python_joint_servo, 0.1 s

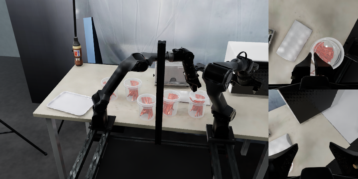R joints -35 55 -34 4 40 -6, 200 -428 193, 49 -30 -81, -52 -85 0, 100. L joints -64 130 -120 -3 67 1, 232 -181 140, 13 -29 -95, -90 -44 2, 8. Camera -966 -34 836, 85 14 -52, 16 -99 0
right.servo_j([-0.613, 0.964, -0.590, 0.070, 0.695, -0.107])
right.gripper.move(0.100)
left.servo_j([-1.123, 2.269, -2.086, -0.053, 1.165, 0.022])
left.gripper.move(0.008)

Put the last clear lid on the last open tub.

left.servo_j([-1.128, 2.231, -2.040, -0.050, 1.138, 0.019])
left.gripper.move(0.000)
